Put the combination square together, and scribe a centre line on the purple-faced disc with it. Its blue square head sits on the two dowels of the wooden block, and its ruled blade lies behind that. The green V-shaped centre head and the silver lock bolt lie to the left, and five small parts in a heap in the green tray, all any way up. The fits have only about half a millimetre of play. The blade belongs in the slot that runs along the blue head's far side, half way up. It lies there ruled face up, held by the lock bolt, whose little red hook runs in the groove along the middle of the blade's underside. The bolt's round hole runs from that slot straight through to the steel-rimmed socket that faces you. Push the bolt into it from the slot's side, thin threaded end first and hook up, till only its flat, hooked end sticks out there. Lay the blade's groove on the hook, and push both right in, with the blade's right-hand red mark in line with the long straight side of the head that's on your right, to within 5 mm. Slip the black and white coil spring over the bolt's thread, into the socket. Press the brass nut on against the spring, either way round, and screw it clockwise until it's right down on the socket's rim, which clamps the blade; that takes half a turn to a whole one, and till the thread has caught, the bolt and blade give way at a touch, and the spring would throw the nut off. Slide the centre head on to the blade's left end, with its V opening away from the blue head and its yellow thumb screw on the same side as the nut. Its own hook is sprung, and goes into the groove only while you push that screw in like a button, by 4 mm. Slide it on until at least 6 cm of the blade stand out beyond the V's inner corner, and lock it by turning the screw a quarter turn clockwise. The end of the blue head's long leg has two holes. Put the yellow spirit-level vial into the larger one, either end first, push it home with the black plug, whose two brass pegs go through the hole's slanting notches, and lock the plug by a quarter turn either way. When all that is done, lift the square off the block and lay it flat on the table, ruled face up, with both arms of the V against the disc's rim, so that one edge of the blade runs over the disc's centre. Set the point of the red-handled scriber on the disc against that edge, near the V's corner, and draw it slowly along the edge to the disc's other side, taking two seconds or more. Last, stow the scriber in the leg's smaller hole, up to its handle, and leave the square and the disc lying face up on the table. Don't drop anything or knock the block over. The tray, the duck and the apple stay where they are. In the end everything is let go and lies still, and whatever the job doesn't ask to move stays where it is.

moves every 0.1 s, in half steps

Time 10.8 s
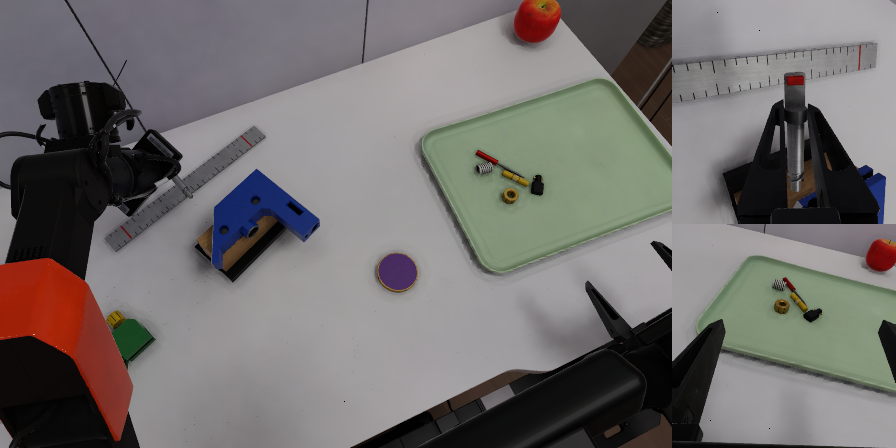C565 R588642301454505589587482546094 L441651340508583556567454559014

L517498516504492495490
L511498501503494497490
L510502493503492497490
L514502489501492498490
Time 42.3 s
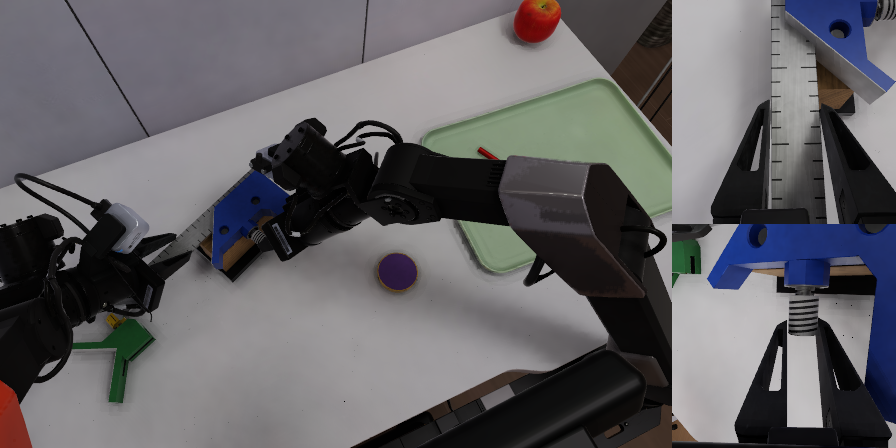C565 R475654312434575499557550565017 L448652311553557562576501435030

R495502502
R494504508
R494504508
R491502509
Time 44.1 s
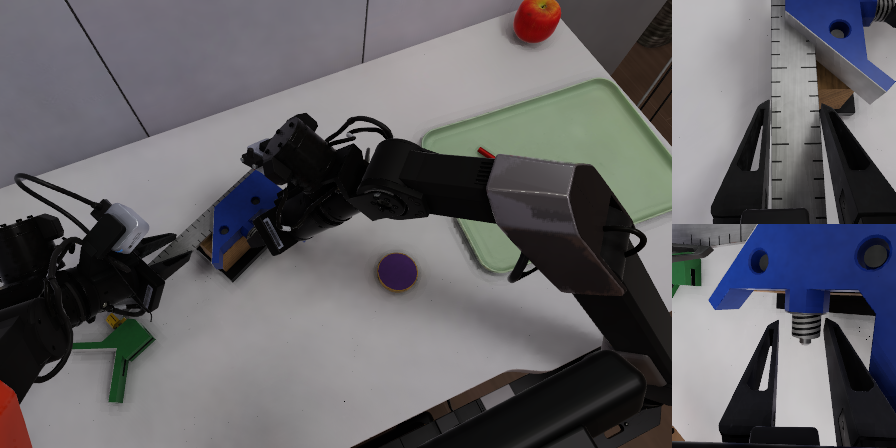C565 R472654314433574500556550566028 L448652311553557562576501435030

R546498462503498497509
R557498451502496495506
R568496467506486487500
R575492481508478482500
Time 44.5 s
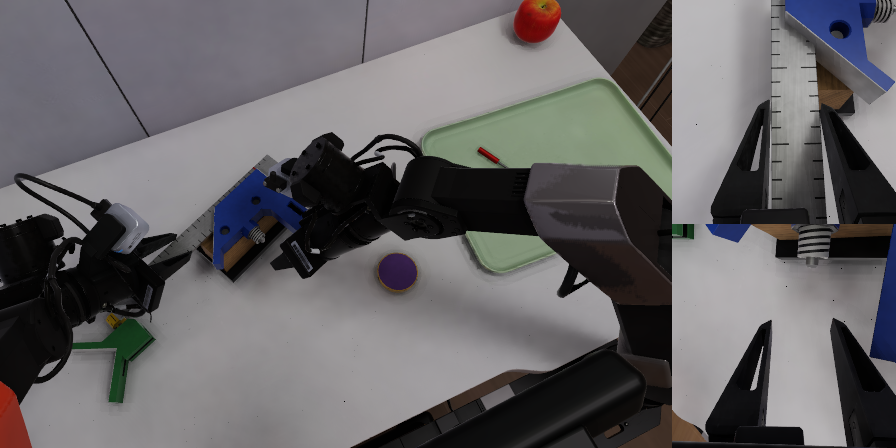C565 R483654307438578498553544573035 L448652311553557562576501435030

R556492493504486486500
R552488506502488490500
R564488509506484487500
R573488514507486485500
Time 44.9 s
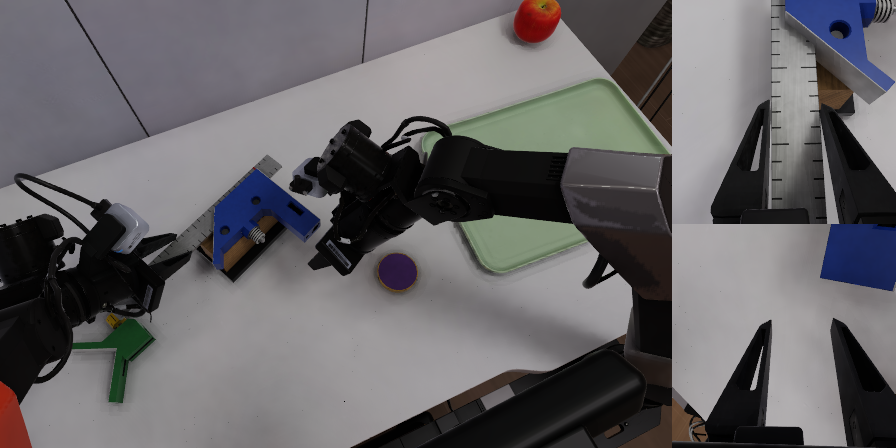C565 R495654308447584495548536580035 L448652311553557562576501435030

R572484515505486489500
R573484518505486489500
R573484523505488489500
R571484524505488489500
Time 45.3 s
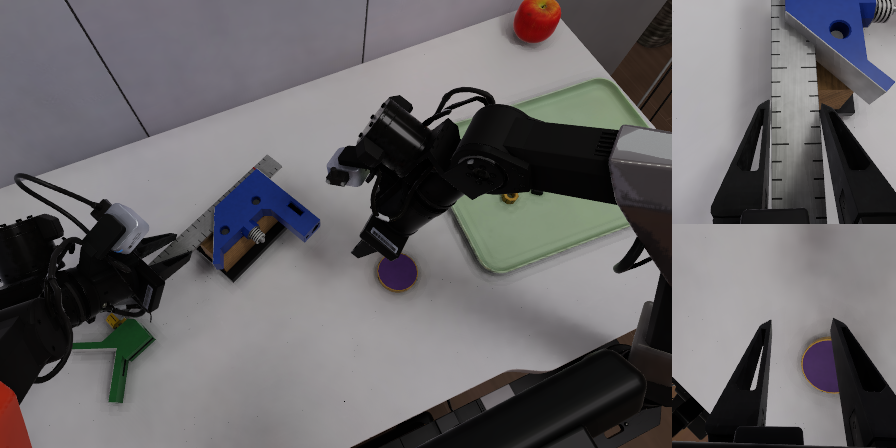C565 R509652312455589493542528586035 L448652311553557562576501435030

R572486526504488491500
R570486525504488491500
R569486527504490491500
R569488527505490489500
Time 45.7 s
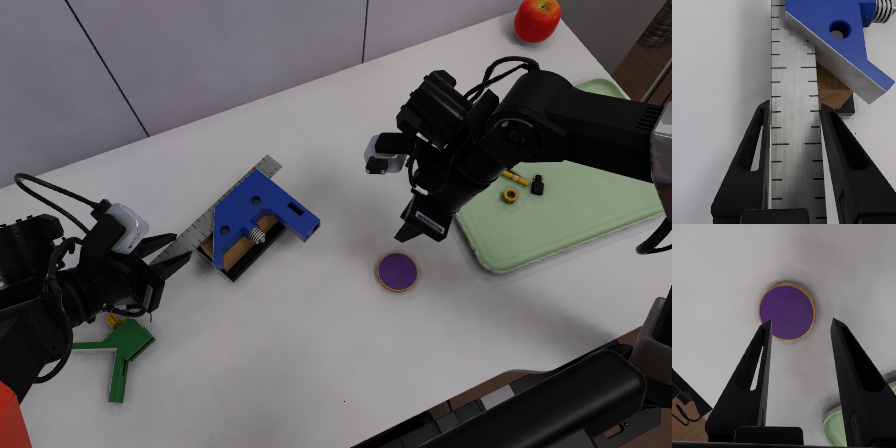C565 R523650317462592492535522591035 L448652311553557562576501435030

R570490530505488489500
R542492519502494495500
R541494521503496493500
R556494526506490492500
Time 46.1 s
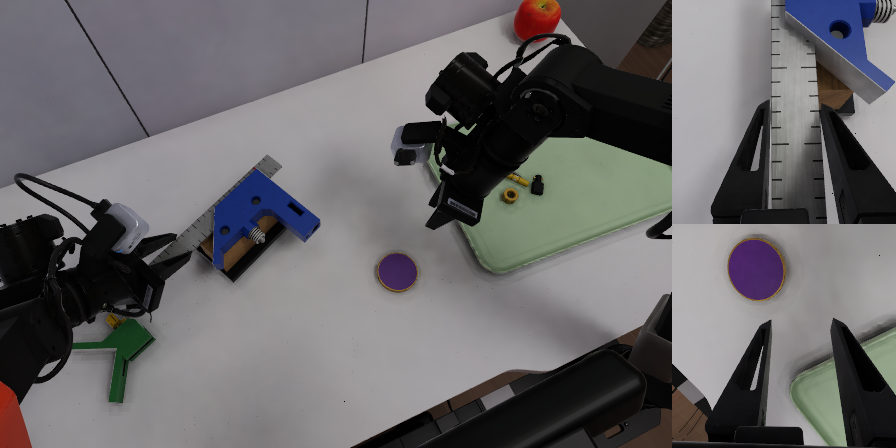C565 R533649321468594491528518594035 L448652311553557562576501435030

R569494532507490490500
R571496532505488489500
R567498531504486486500
R567500535504488486500
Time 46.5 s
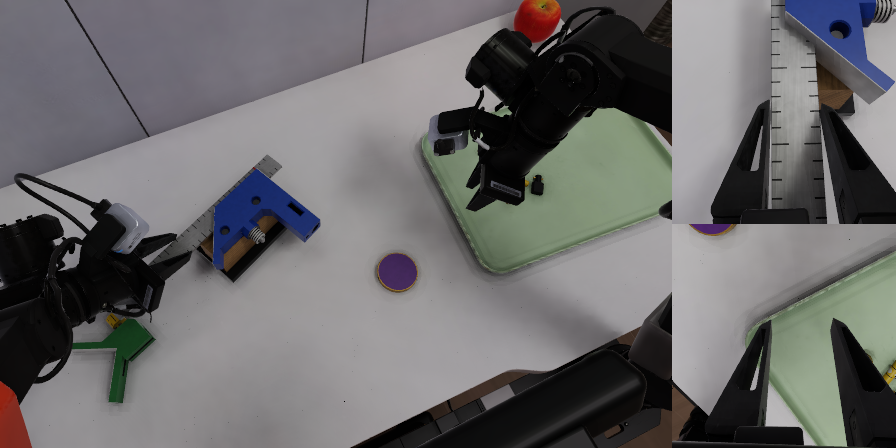C565 R547648328477597493519512597035 L448652311553557562576501435030

R566504534506486487500
R567510535507486485500
R563510531505486485500
R556518526505484485500
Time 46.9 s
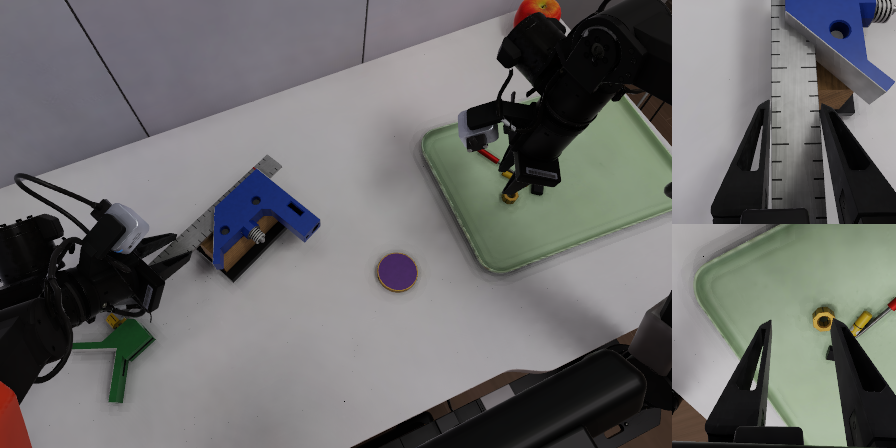C565 R560650335487599496508505600035 L448652311553557562576501435030

R546524523505484485500
R538524517504486486500
R523516513502492492500
R511518505502494495500
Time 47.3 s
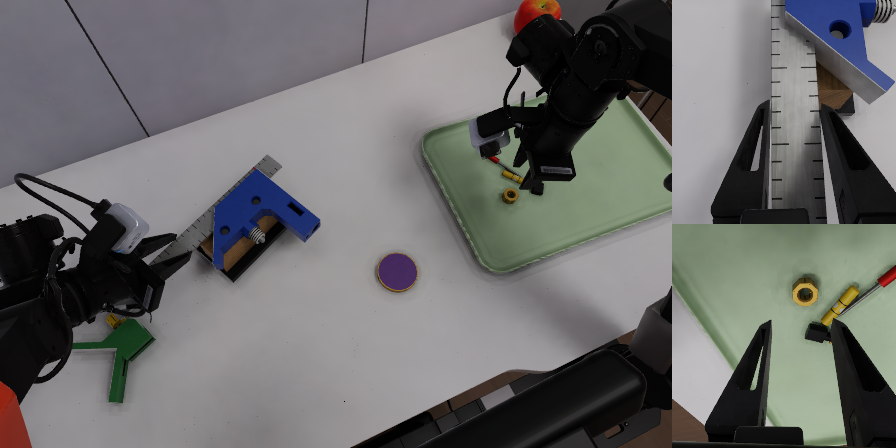C565 R566653338495600498500502600035 L448652311553557562576501435030

R505524502502494495500
R504524500502494495500
R502520501502494496500
R500516500502494496500
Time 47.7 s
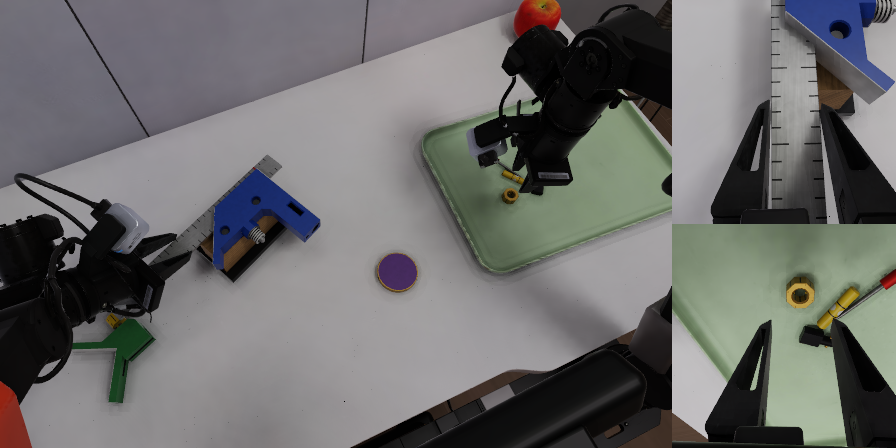C565 R568657339498600500497500600035 L448652311553557562576501435030

R500516500502494496500
R501516498502494496500
R501516498500494496500
R498510499
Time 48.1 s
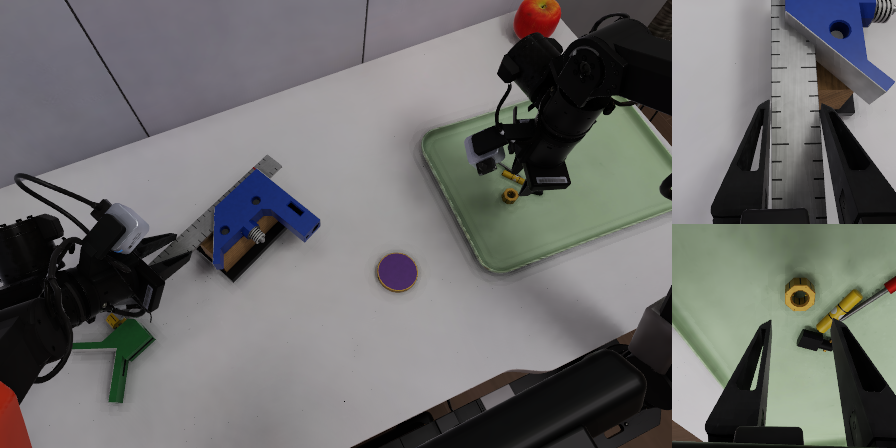C565 R568660339500600500494500600035 L448652311553557562576501435030

R498506499
R498504499
hold
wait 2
R498516499
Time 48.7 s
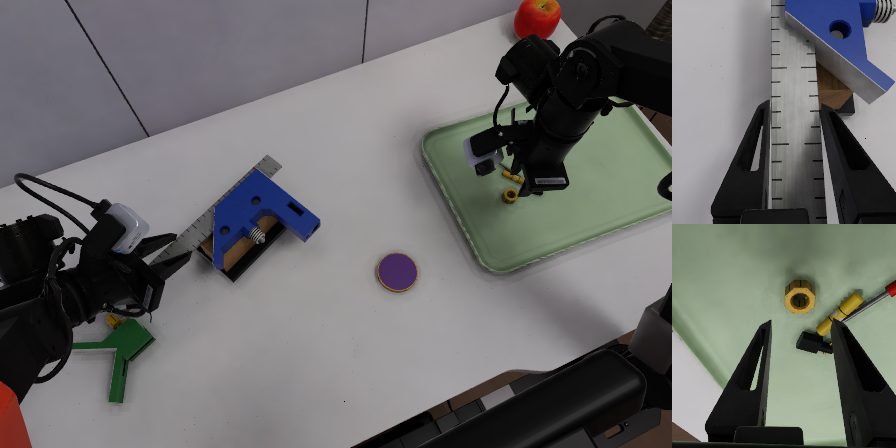C565 R568661339500600500493500600035 L448652311553557562576501435030

R500528500
R503532499499500502500
R503520497
R503516497
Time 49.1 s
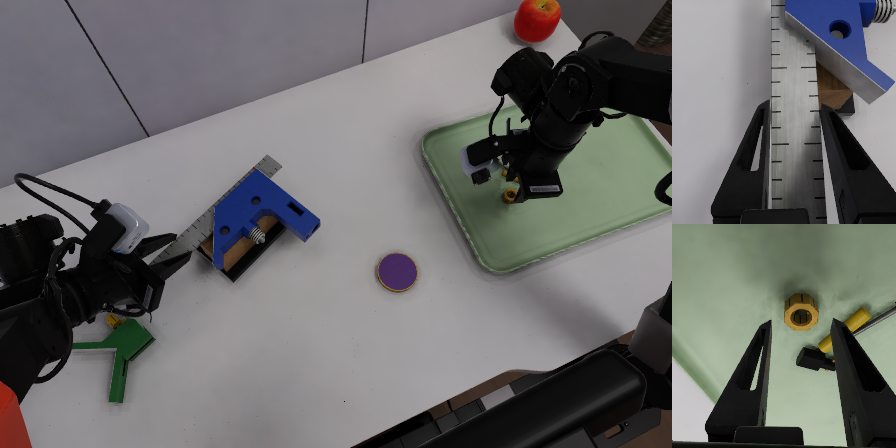C565 R568666339500600500492500600035 L448652311553557562576501435030

R500516500
R500516500
R501514498
R501514498
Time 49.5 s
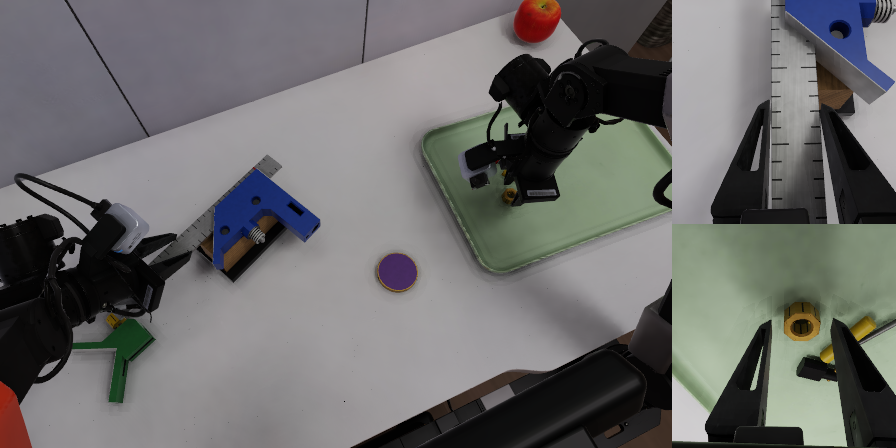C565 R568668339500600501492499600035 L448652311553557562576501435030

R500514500
R500512500
R500508500
R500504500500502500472
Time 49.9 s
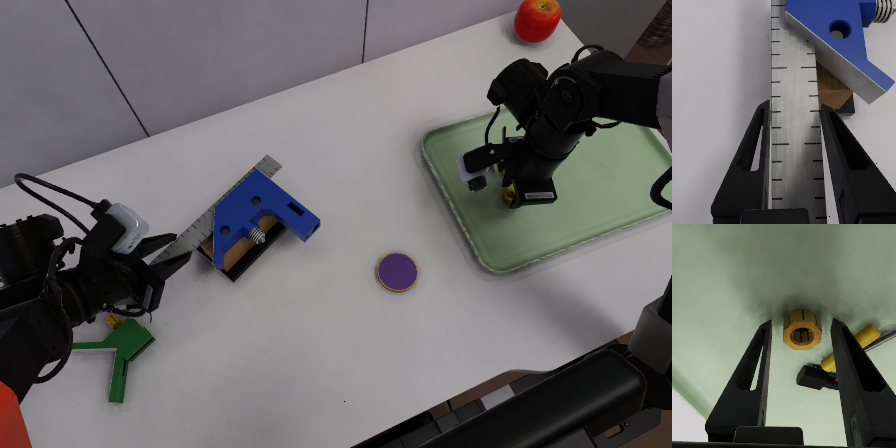C565 R568670339500600501492499600029 L448652311553557562576501435030

R500502500500502500472
R500502500500500500485
R502502501500500500487
R502500501500502500487
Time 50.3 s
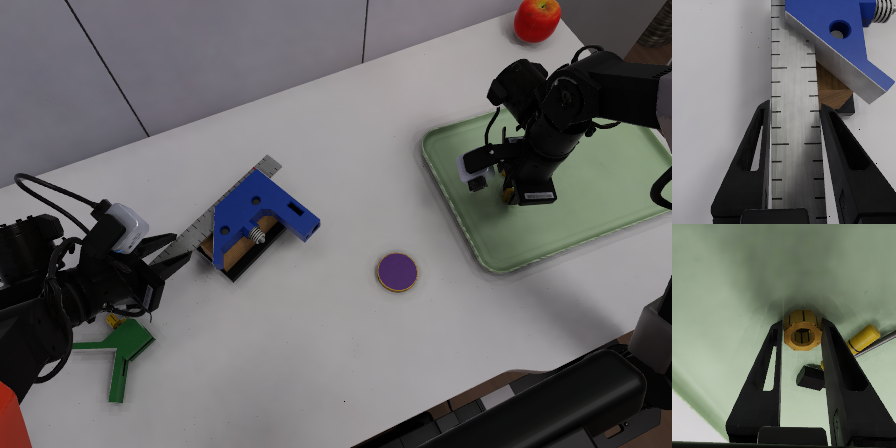C565 R568670339500600501492499600022 L448652311553557562576501435030

R500502500500502500487
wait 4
R498470499505496502490 L501500498
R496440500512492503490 L502500496
R497440501512494503490 L502500496
R485448500523488506490 L502500496
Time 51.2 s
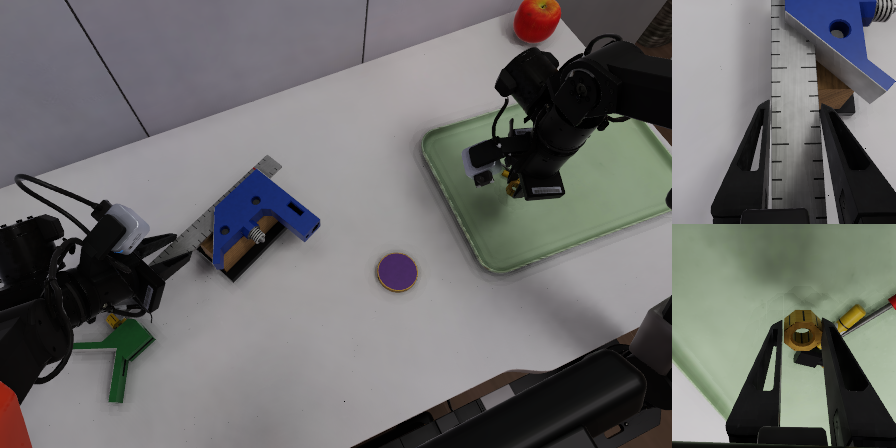C565 R567663339498600507490493599022 L448652311553557563576501435030

R480458491532482508490 L502500496
R467460481534480511490 L502500496
R460456477536480512490 L502500496
R449458472536478512490 L502500496
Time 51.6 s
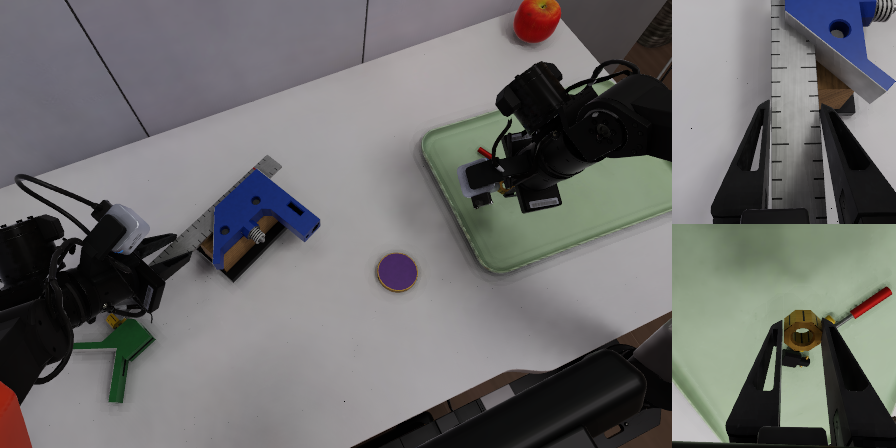C565 R561658336491596528478471593022 L448652311553557563576502435030

R442462467534478511490 L502500496
R437468465533480511490 L502500496
R433472463531480510490 L502500496
R453480472521486507490 L502500496
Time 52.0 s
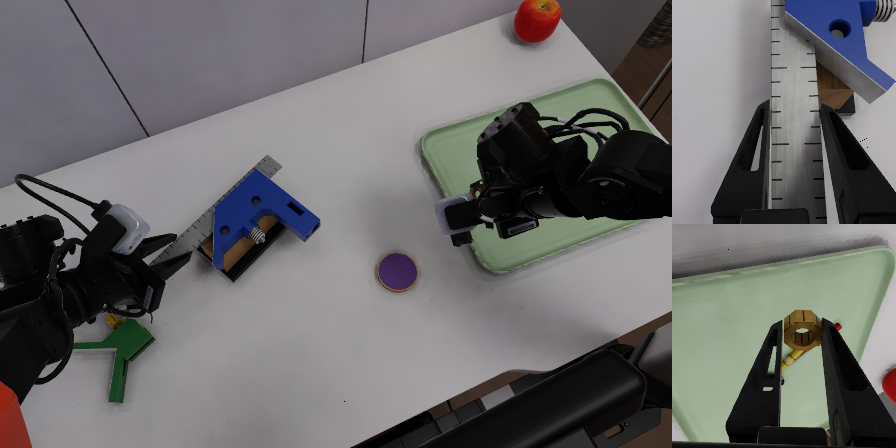C565 R548653330481587545469451581022 L448652311553557563576502435030

R453484474521486507490 L502500496
R443484472525486507490 L502500496
R442488469519484507490 L502500496
R443488470519484507490 L502500496
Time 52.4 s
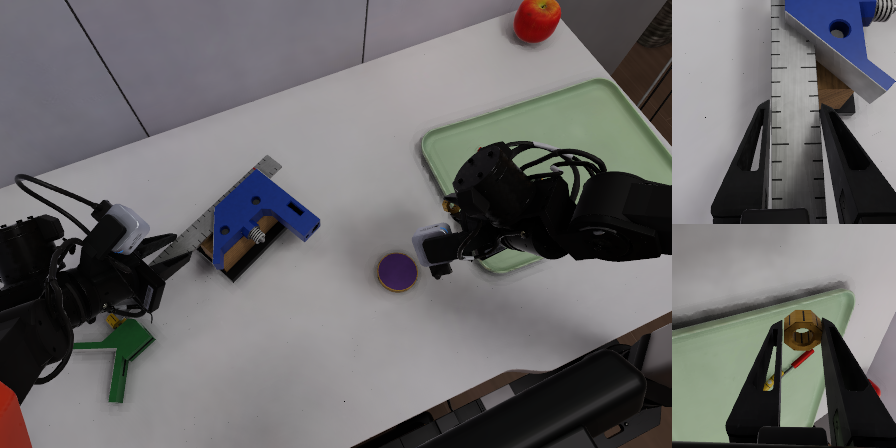C565 R538651326473579556464438570022 L448652311553557563576502435030

R438488472523486506490 L502500496
R440492468521484507490 L502500496
R439496470520484505490 L502500496
R435496470523484504490 L502500496
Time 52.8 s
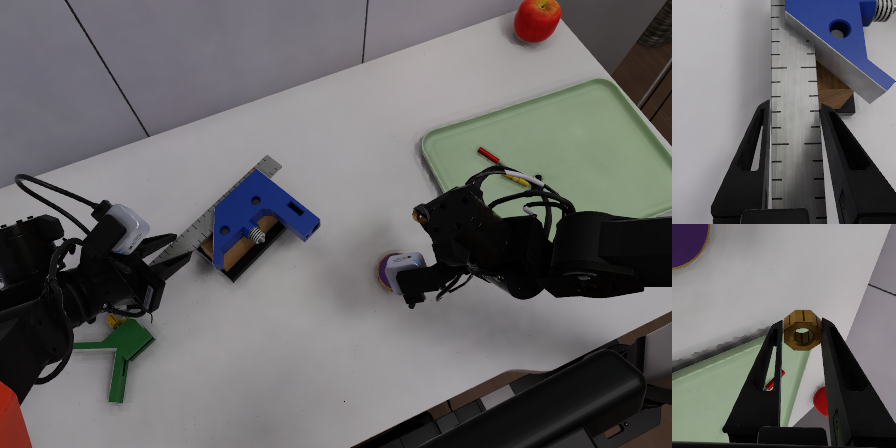C565 R526649321464567564462426556022 L448652311553557563576502435030

R437496469520484505490 L502500496
R436500471522484506490 L502500496
R434500472524484505490 L502500496
R440502473520486505490 L502500496
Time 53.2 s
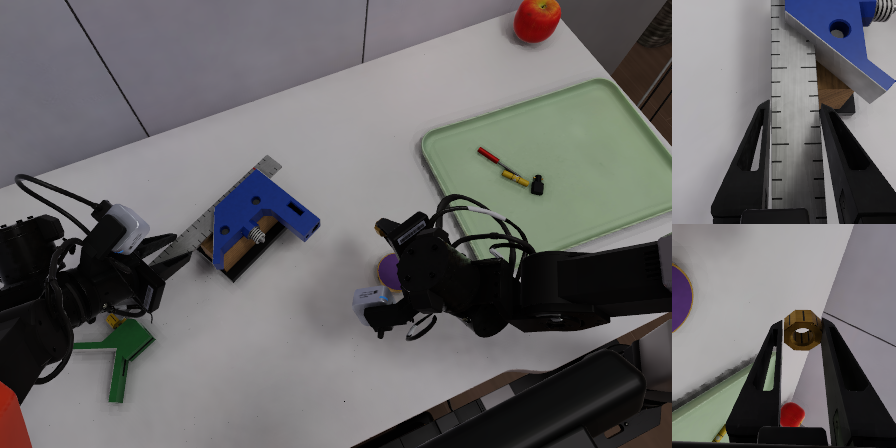C565 R513648315454555570460417539022 L448652311553557563576502435030

R439504474520486505490 L502500496
R432504475523484506490 L502500496
R443506476520488505490 L502500496
R444512479523488504490 L502500496
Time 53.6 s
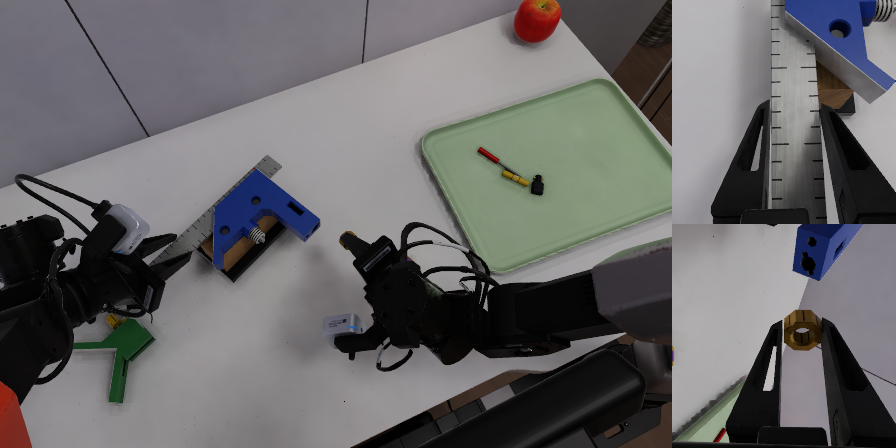C565 R502648311446542573461411522022 L448652311553557563576502435030

R435508479528482506490 L502500496
R452510485517488506490 L502500496
R453516487518488504490 L502500496
R444510488526484505490 L502500496
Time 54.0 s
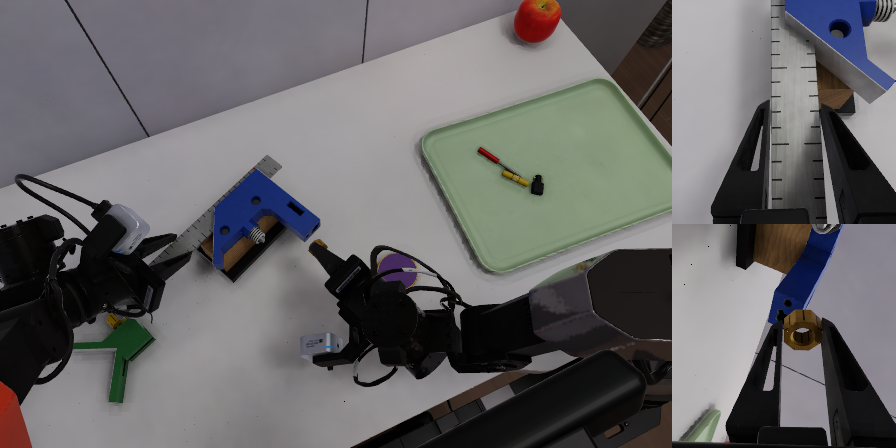C565 R491648309437527573464407503022 L448652311553557563576502435030

R458508490517488506490 L502500496
R466520498516488503490 L502500496
R464516501523486504490 L502500496
R469510506519490507490 L502500496
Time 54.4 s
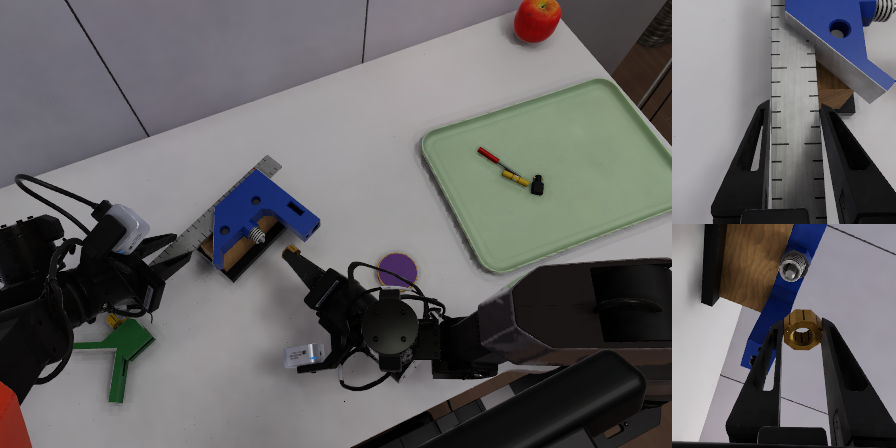C565 R483649307429513569468406486022 L448652311553557563576502435030

R479520512513494501490 L502500496
R483514514508496502490 L502500496
R485508513507496503490 L502500496
R486504511505496502490 L502500496
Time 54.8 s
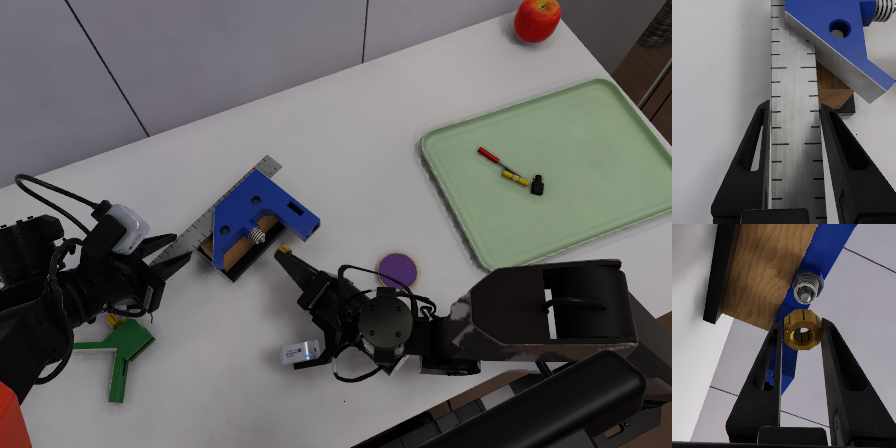C565 R480653309426509567469407479022 L448652311553557563576502435030

R486502511505498502490 L502500496
R486500511507498503490 L502500496
R486502511505496502490 L502500496
R489502510 L502500496
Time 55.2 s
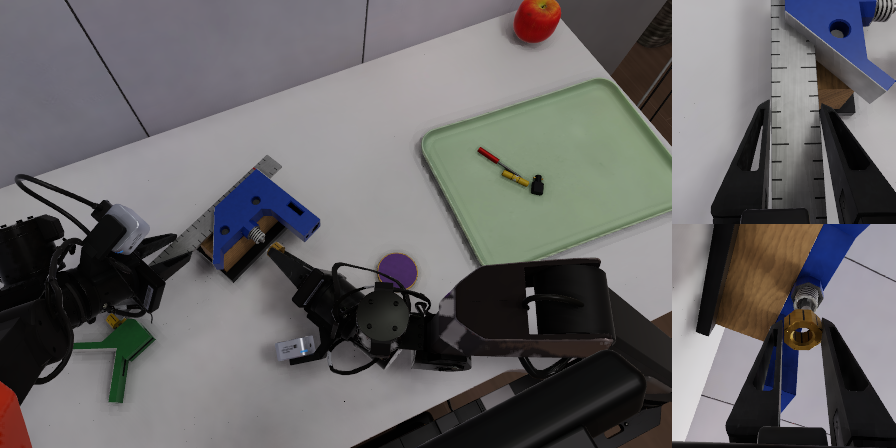C565 R478654310425506566471408475022 L448652311553557563576502435030

R494496508 L502500496
R497492503 L502500496
R498492504 L502500496
R498492504 L502500496
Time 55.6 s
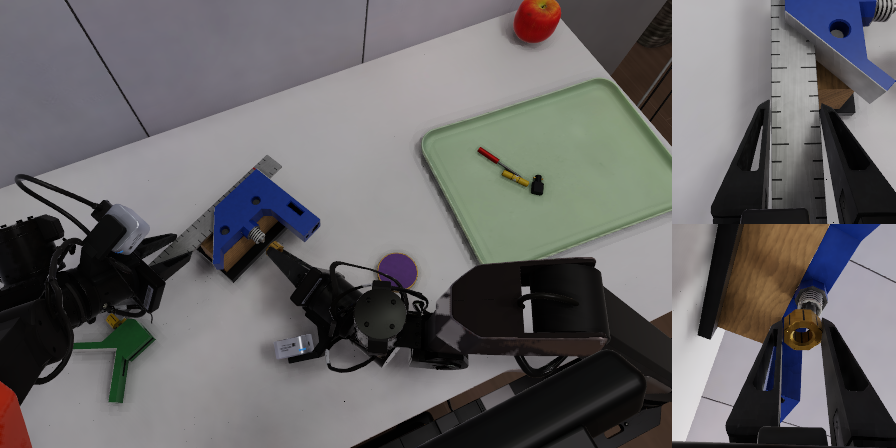C565 R478654311425506566471408475022 L448652311553557563576502435030

R499494502 L502500496
R499496502 L502500496
L502500496
L502500496
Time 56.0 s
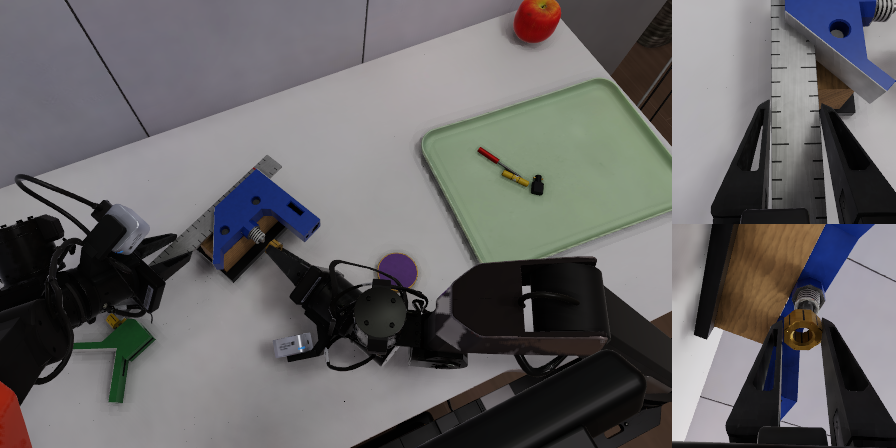C565 R477654311425505566471408475022 L448652311553557563576502435030

L502500496
L502500496
L502500496
R497500503502502501490 L502500496
R492498507503502503490 L502500496
R490500508 L502500496
R490504508503502503490 L502500496
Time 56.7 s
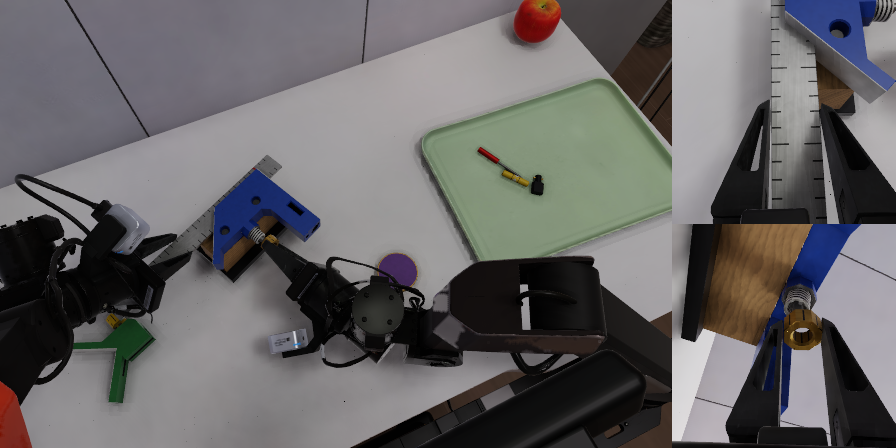C565 R476652312425502566473407473022 L448652311553557563576502435030

R489504506 L502500496
R488508508 L502500496
R493508506 L502500496
R492504507 L502500496
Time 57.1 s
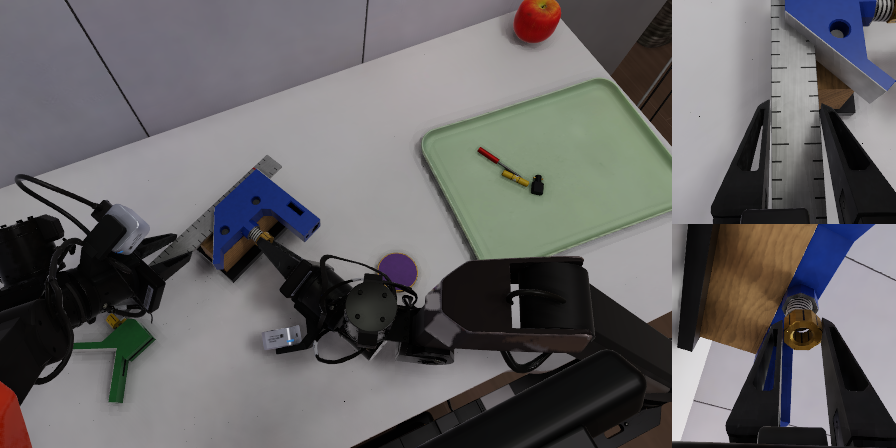C565 R474652314425501567474407473022 L448652311553557563576502435030

R490502507502500501490 L502500496
R490502508 L502500496
R490502508503500503490 L502500496
R494502508 L502498496
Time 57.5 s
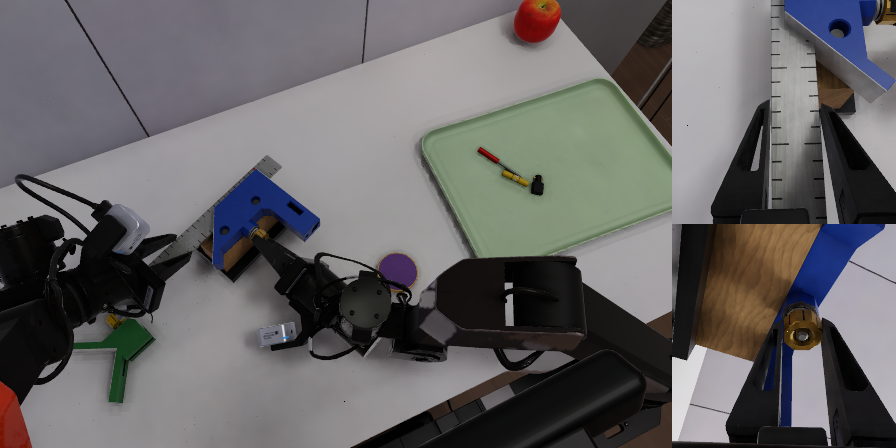C565 R472653315425500567474408471022 L448652311553557563576502435030

R496500505 L502498496
R499502502 L502498496
L502500496
L502500496
L502498496
L502498496
L502500496
R499500502466500531490 L502500496
